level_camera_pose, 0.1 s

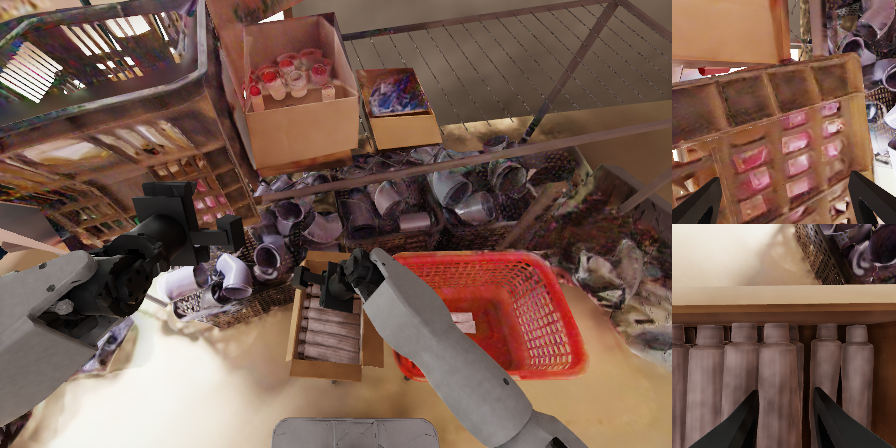R -26 756 259, -41 91 5, 9 -1 100, 33. L -220 436 294, 7 56 82, 4 82 -57, 78. Base. Head 0 58. Camera 1422, 0 85 52, 100 0 0
R494689315459591505509499600033 L445609323507556582504582443078 B500500500 E500500

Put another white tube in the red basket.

R494689314458591504509499600034
